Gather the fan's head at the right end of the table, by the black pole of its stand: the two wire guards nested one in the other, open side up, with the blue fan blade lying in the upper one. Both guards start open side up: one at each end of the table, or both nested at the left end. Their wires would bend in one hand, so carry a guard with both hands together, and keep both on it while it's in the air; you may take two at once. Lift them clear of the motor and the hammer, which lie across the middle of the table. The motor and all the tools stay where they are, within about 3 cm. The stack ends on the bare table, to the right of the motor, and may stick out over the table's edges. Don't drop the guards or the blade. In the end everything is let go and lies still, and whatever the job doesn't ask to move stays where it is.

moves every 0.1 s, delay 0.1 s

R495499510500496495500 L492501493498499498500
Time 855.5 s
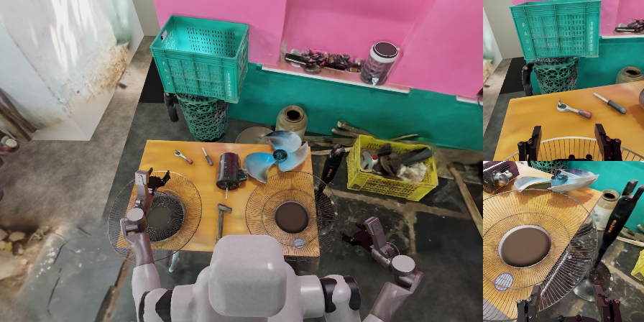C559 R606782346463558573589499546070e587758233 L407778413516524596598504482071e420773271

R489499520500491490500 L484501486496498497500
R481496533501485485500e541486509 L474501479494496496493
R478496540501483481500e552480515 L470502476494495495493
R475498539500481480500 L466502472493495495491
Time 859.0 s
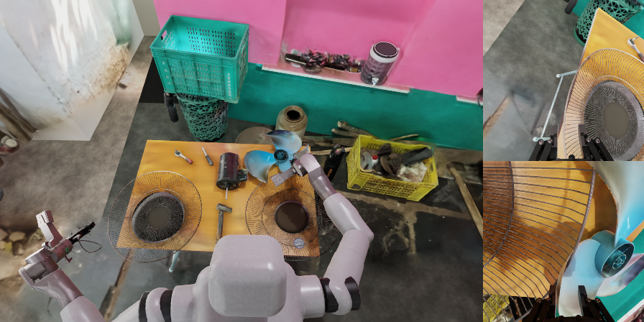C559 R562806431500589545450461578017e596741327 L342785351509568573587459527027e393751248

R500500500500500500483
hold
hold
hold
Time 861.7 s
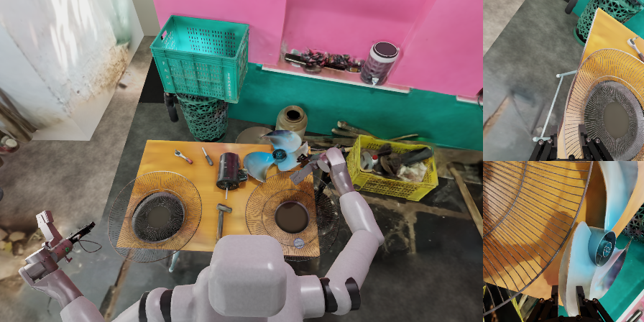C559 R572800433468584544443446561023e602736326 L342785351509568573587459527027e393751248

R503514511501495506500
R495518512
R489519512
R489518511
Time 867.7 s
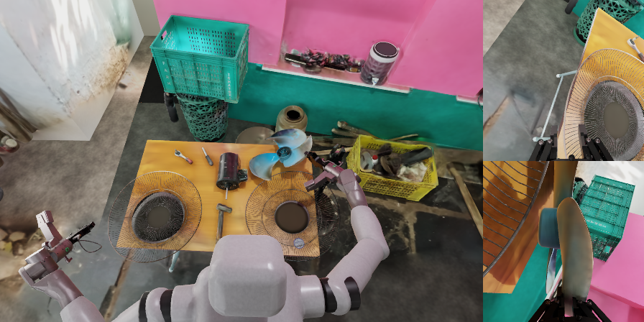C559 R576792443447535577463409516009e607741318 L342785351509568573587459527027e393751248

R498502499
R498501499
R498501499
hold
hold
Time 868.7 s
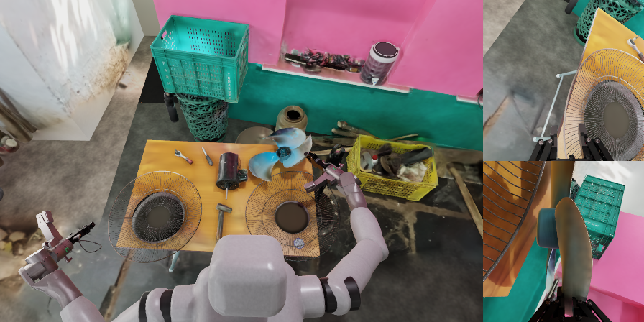C559 R575791442444524579470405508009e606743317 L342785351509568573587459527027e393751248

R502496496509501510492
R501498498507501508492
R500498500504501504492
hold
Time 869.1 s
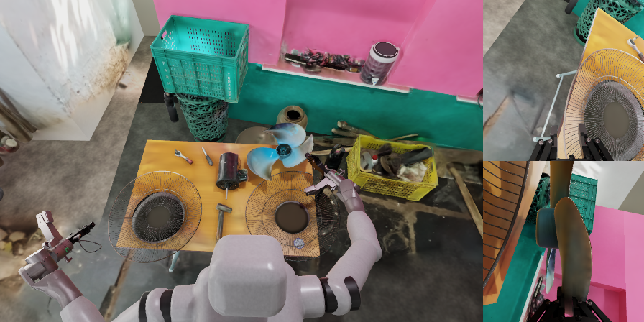C559 R576790441443511581481402499009e603746318 L342785351509568573587459527027e393751248

R500497501
R502496501
R502496501
R501497501
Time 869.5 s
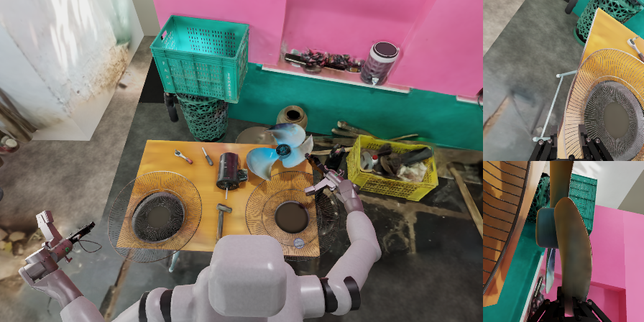C559 R576790441443510581481402499009e603746318 L342785351509568573587459527027e393751248

R500498501
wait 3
R501486498499500502492
R501474495498500504492
R497464489498499505492
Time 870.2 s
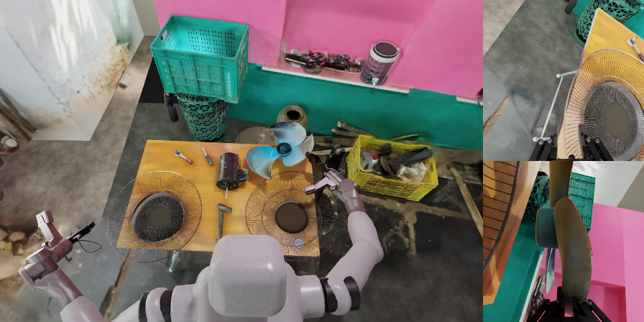C559 R576784441443509582484401500009e606745315 L342785351509568573587459527027e393751248

R492464486497499506492
R475473481498497504492
R462484478499495502492
R450496475499493501492
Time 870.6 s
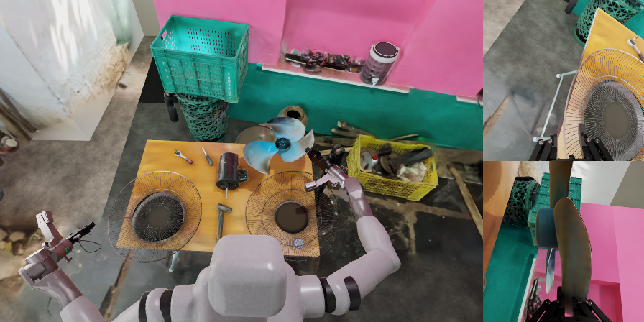C559 R568773434440508580490401503009e614743307 L342785351509568573587459527027e393751248

R448499476499493500492
R447500476499493500492
R447500476499493500492e496511490
R447502476499493500492e494514492
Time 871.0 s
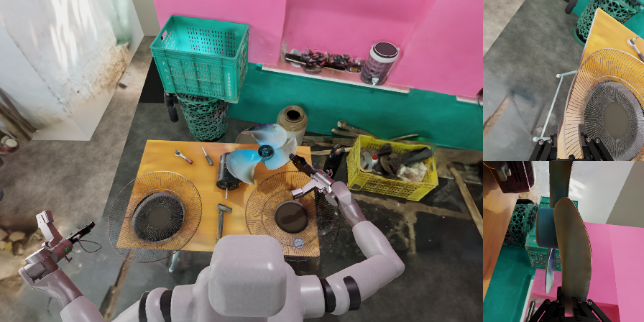C559 R548772425433509574489401502009e615744303 L342785351509568573587459527027e393751248

R446500477500494500492
R446500477500494500492
R445500476500493500492
R445502477499493500492
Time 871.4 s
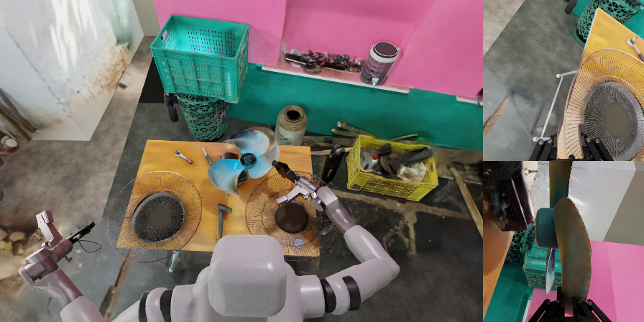C559 R527771416428509568489401501009e612749301 L342785351509568573587459527027e393751248

R445501478499493500492
R444501479500493500492e481518502
R444500480500493500492e478519503
R445500480499494501492
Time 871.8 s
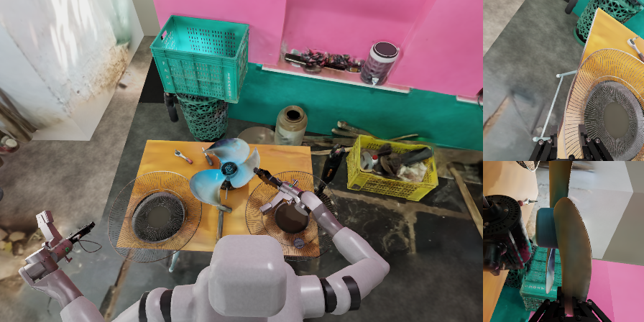C559 R506771407422510562488401501009e606754303 L342785351509568573587459527027e393751248

R445501481499494500492
R443501481500494500492
R443500482500494500492
R443501482500494500492
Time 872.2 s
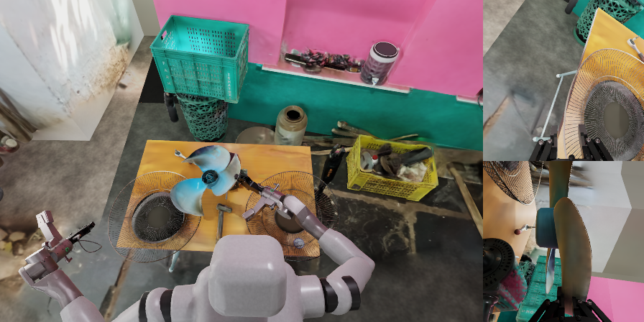C559 R485772399418510556488401501009e596760306 L342785351509568573587459527027e393751248

R444502484500494500492
R444503484499494499492
R444503485499494499492e463512509
R443502485500494499492e460511508
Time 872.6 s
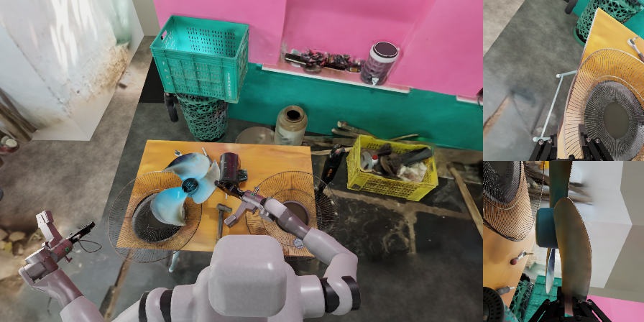C559 R464773393414512549486401500009e584763310 L342785351509568573587459527027e393751248

R443502485499494500492
R444503484499494499492
R445504485500494499492
R449509486500495499492
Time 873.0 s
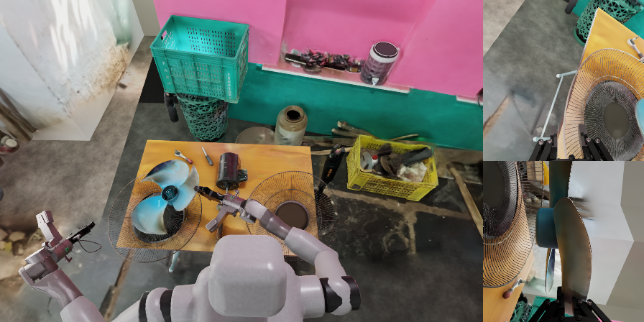C559 R443775387410513542486401500009e569765313 L342785351509568573587459527027e393751248

R453514487499496499492
R465525490499497500492
R476533492
R487536494
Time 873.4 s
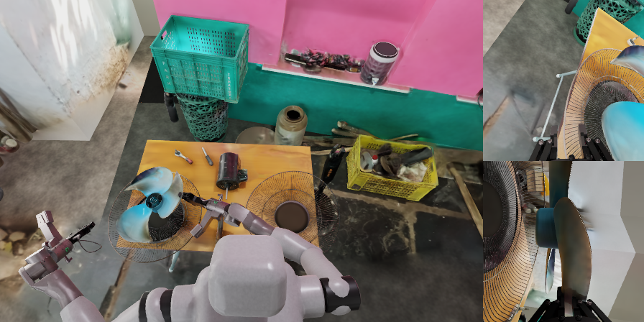C559 R429783383409513539486401500009e557765314 L342785351509568573587459527027e393751248

R491531494
R494517496
R497507497e499498503
R498500497e501498504
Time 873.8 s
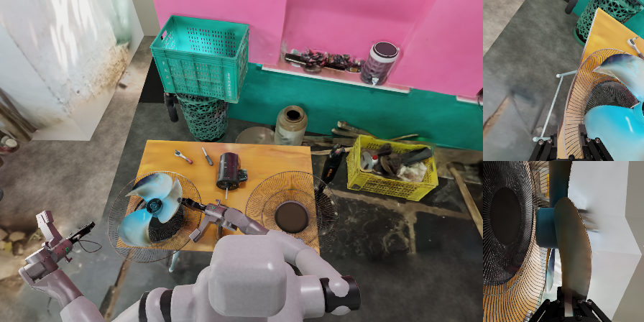C559 R427791382409514539486401501009e554765314 L342785351509568573587459527027e393751248

R499500498
R499500498
R499500498
R499500498
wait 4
R499507500
R499515500
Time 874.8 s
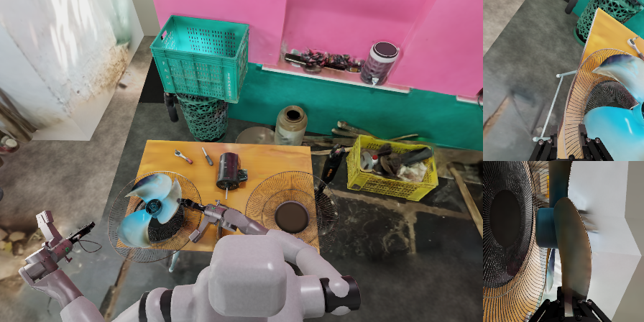C559 R427791382409513539486401500009e553765315 L342785351509568573587459527027e393751248

R498521500
R498521500500499499492
R497520500
R498519501
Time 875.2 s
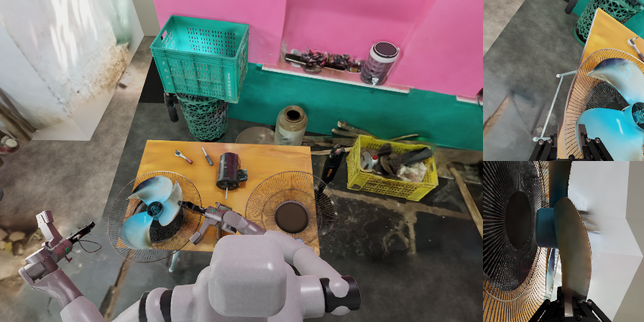C559 R426799382408513538486401500009e550764315 L342785351509568573587459527027e393751248

R498511501499500499524
R500507500499500498524e500497504
R500502500500500499519e502497504
R501502500
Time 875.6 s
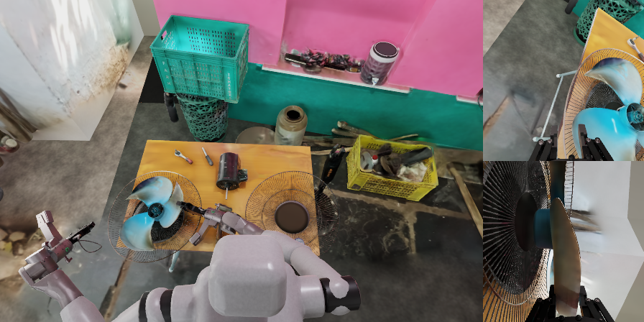C559 R425801381408514538485401500031e548763315 L342785351509568573587459527027e393751248

R502503501
R502503501
R502503501
R501502501
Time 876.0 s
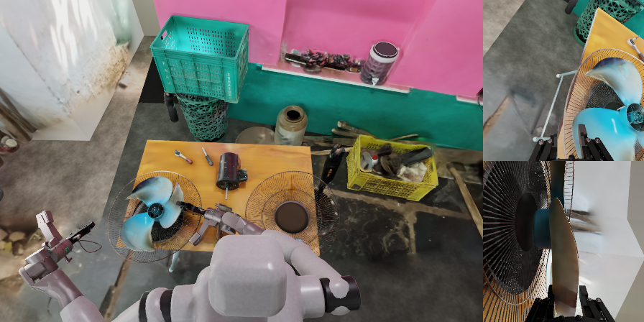C559 R425802381409514538485401500031e548763316 L342785351509568573587459527027e393751248

hold
hold
hold
hold
R512496494 L501501500
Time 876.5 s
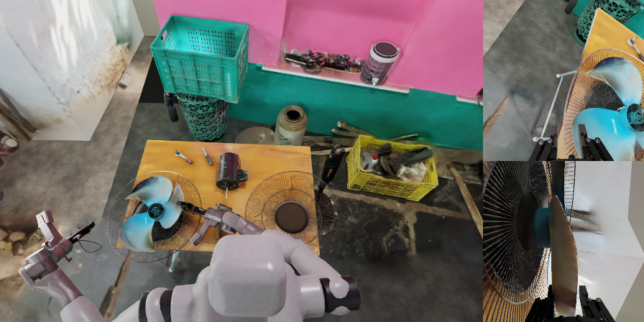C559 R426802382409514538485401500031e551764315 L342785351509568573587459527027e393751248

R523492489499501500500 L501503500
R526486489490504503500 L502504500
R521480490481507506500 L502505500
R514474493478509508500 L502506501e498496496
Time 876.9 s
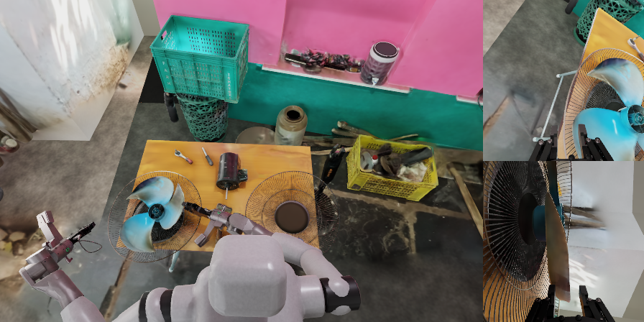C559 R434797379410518541487402515031e560767311 L342785352509567573587459527027e394751248

R511475494477510508500 L502506501e498495495
R509478497477510507500 L502508498
R509480500476510506500 L503507499
R510484504476510505500 L503508500
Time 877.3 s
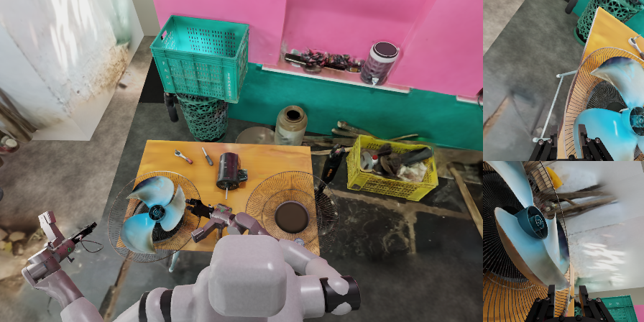C559 R439790378415527546498413549031e563770305 L342787352509567573587459527027e393751247

R509484506476510505500e497501498 L504509501
R510489509476509504500e495498505 L504509501e499497496
R510489512477508503500 L503509500e498496494
R511491516476509502500 L503511498
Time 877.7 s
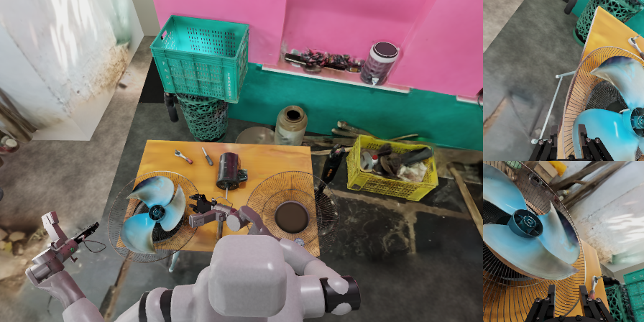C559 R443787381420542544509436576031e561770305 L344790353509567574587459527027e394751246

R510492516476509501500 L503510499
R510494518476509502500 L504510500
R510496519476510502500e490488521 L504510500
R510498520477512502495e491487522 L504510500e499497496
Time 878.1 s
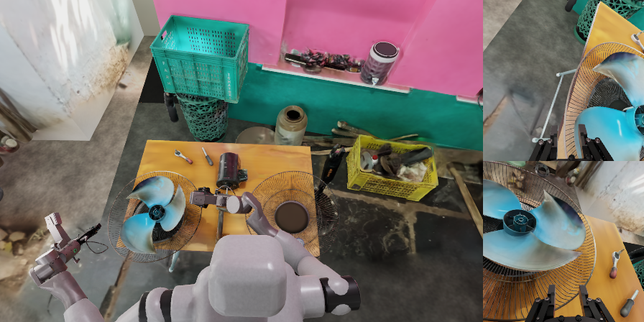C559 R447786386425556536520468593031e555768310 L345793353509567573587459527027e394751245

R510497520478512502495 L503509500499500501500e498495495
R508498518478513504500 L502510499
R508499519479515504500 L504508500
R507501517479516504500e485490511 L504507501
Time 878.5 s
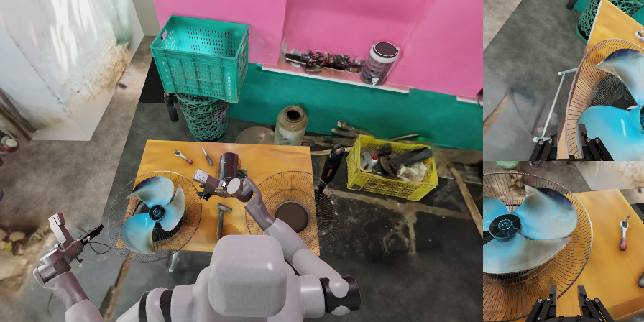C559 R451787394430565530539499592027e549763315 L346796353509568573588460527027e394750244

R507501517480517504500e485489510 L503507500
R507503517481517504500 L503506500e498496497
R504504515481517505500 L502507500e497495496
R501508511480518506500 L502507499
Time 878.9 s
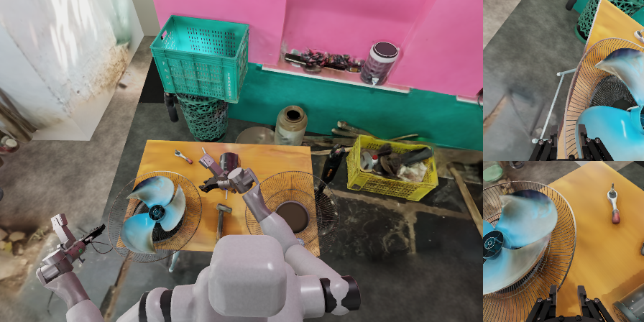C559 R453788400433570526559527576027e543759319 L347798354509568573587460527027e394750244

R502511511481518505500 L502506499
R497518504482517505500 L502505500
R492523500482517505500 L502505499
R490524496486513504500 L501505499
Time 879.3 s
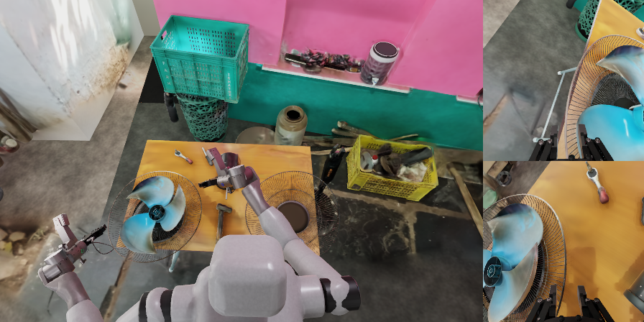C559 R451795402434571524572551547027e542756322 L347799354509568573588460527027e394749243

R492520497490510503500 L501504500e497495497
R495510497495505502500 L501503499e497495497
R499504499 L500503498
L500502499
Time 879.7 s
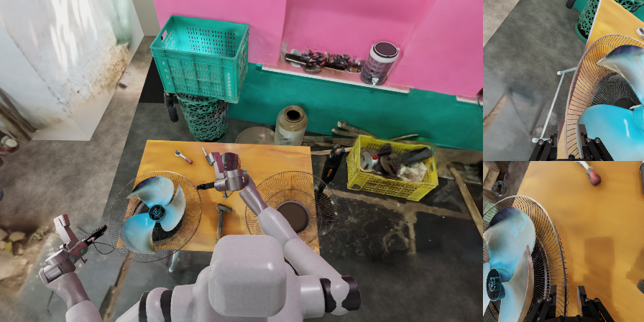C559 R449800401434572523574556537027e542756323 L347800354509568573587460527027e393749243

hold
hold
hold
R496507498 L504507501
R491513496 L507515502
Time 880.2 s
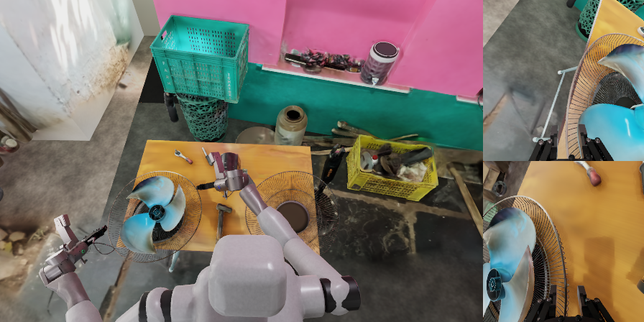C559 R449800401434571524574556537027e542755323 L348801354509568573588460527027e394749243

R489518494 L509520501
R489517494 L509520501500499499500
R490516494 L508519502
R490516494 L508519502
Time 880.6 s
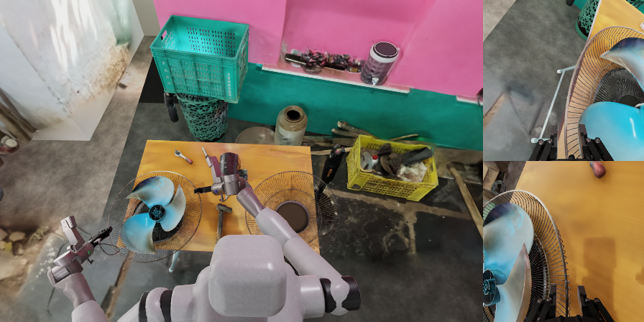C559 R445807399434572523574556536027e541755324 L351808355509568573587459527027e395751243

R494509497500500499473 L505511501500500500474
R498503499500500499473 L502504499500500500474
R499499500501500500484 L500500500500500500485
L498501499
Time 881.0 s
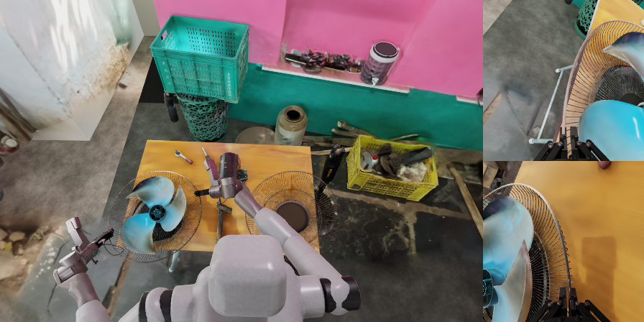C559 R443809397434572523574556537003e541754324 L353811355509567573587459527005e396752244

L498501499
L498501499
L498501499
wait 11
R500485500 L502485500
R499470499 L505470501
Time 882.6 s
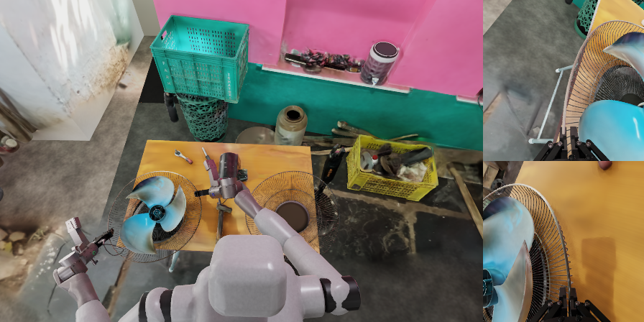C559 R443809397435573523575555536003e541754324 L353810355510569572587459528005e396752243

R497455501 L505455503
R496449500e504494507 L505450504
R502447499e508495507 L510449505
R509447499502500501497 L516449507503502500496e495493496
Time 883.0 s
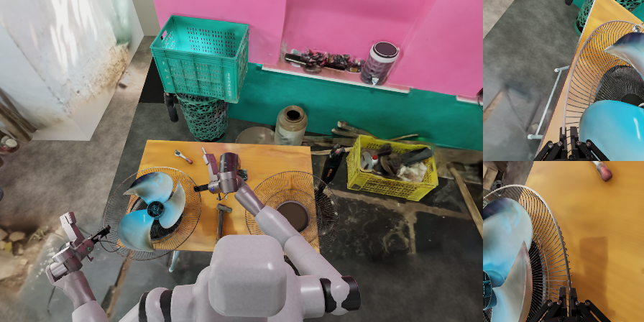C559 R445792397436573524576555535004e543755324 L355794355509569571587459529005e396752242

R523454497501502502497 L528456510503504500496e497495497
R534463494500503503497 L538464511502505501496
R545476493500504503497e535515492 L549476513501506500496
R550482493501505502497e544514492 L553482516502507500496e500500500
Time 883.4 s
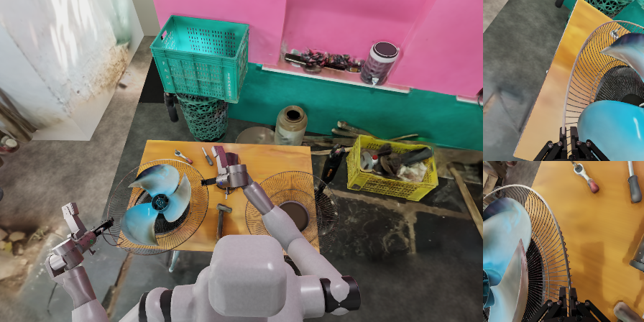C559 R459778396437573527577556531004e550758322 L367781359511569572588459525005e397752242

R556491492501505500497 L559490515501508500496
R556493491501505501497 L560494515501508500496
R557494491501505502497e551507483 L561494515502508499496
R557494490501505502497e556501484 L561494515501508499496e499503508
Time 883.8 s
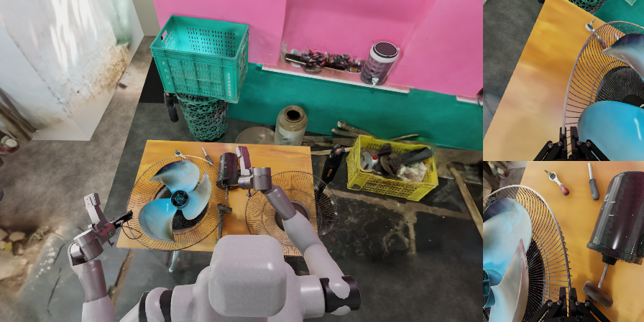C559 R484776394439572532579556525004e568762317 L388779365517569571590460517005e397754244

R558496490501505500497 L562494514501508499496e495498509
R557496489501506500497 L562494513501508500496
R556496488500506501497e554490476 L563495512501508499496
R557497488500506501497e558483475 L563494512502509499496e487492516
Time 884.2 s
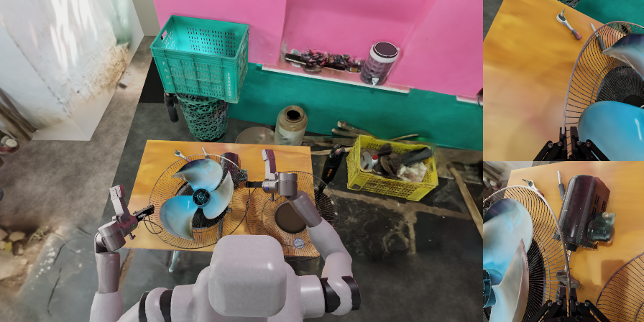C559 R508776392442572538581556517003e589761309 L410779371523569569591460510005e396754249

R558498488501505500497 L565495510502509498496e482486518
R556499486500505500497 L564497507500509500496
R556500484500505500497 L564497506500508500496
R556499484501505501497e542473460 L564496507501508499496e498502532
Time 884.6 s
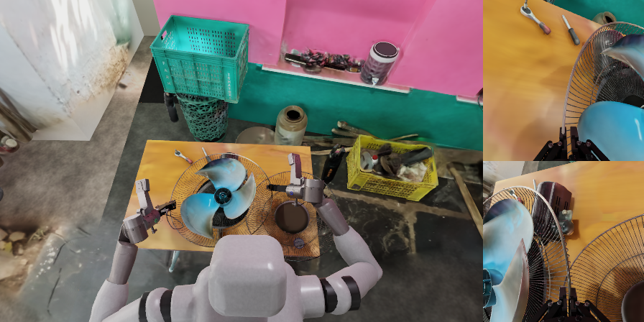C559 R532775388446572543583555511003e608754297 L433779376529569567592460501005e393753258

R556500483500506501497e541467457 L565496506501509498496e502504533
R557502482499506500497 L564497504501509499496
R557503482499506500497 L564497504501508499496
R558504481500506500497 L565497504501508498496
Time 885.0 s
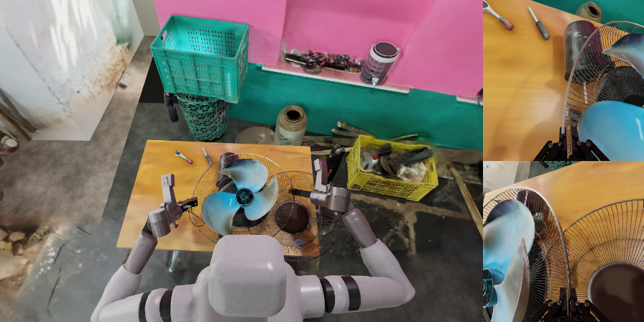C559 R555775383449572548583556504003e621744281 L456779379535569564592460493005e396757271

R558504480500506500497e510480456 L564498503501508498496
R558505479499507500497e504485459 L564498502501508498496
R558506479498506500497 L564498502500508499496e529511533
R557506480499507501498 L563498503500508499495e530509533
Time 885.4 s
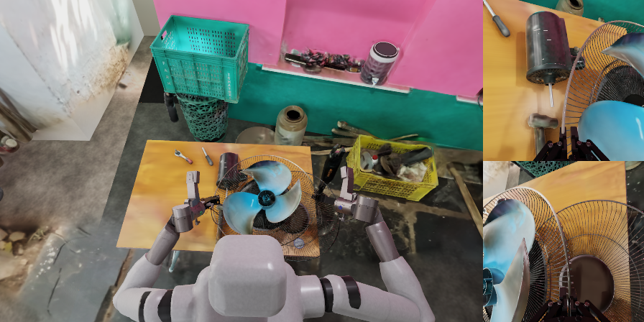C559 R579776376454572551584554499003e624738265 L479781381541569560590460485005e407764283

R555507482500507502498e493498470 L560500503501507499495
R554508482500507502498e497490474 L558503502501507499495
R548519484499506501498 L551514501500506499495
R541528487499505501498 L543522501500504499495
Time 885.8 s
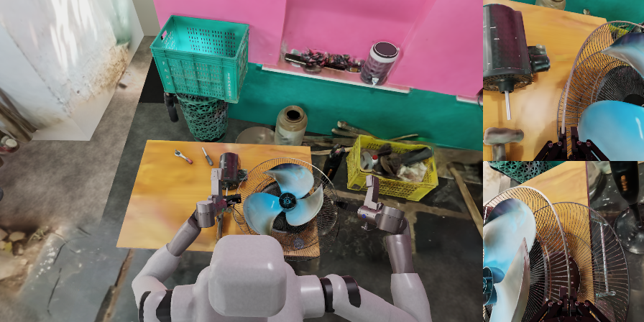C559 R600780371458572555583555493003e623737256 L501784383546568557588460477005e418767292

R526533492499503501498e504487492 L527528499
R516533496e509480497 L515529499
R507523495 L506518498
R503510495 L502506498
